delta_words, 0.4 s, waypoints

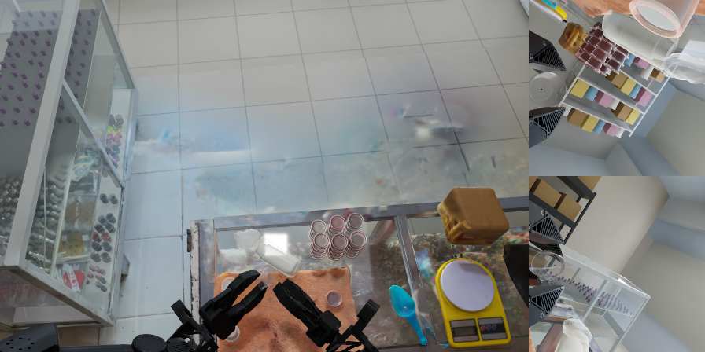R 57 1082 282, -70 0 71, 39 84 38, 48. L -2 1103 302, 72 -1 70, -38 -84 38, 43. Camera 1258, 1 88 48, 100 -1 0

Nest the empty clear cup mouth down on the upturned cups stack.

R left 32 down 8 away 18 tipaway 0 open 1 L left 1 down 2 near 1 tipaway 0 close 3
